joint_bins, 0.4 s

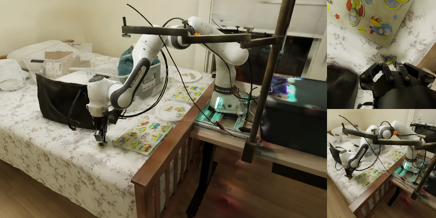R joints 43 60 9 -79 -9 141 30, 468 568 20, 1 7 -100, -41 91 6, 29. Camera -228 1201 718, 41 -77 -49, -88 -47 0

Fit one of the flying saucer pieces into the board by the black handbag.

128 128 128 128 128 128 128 82
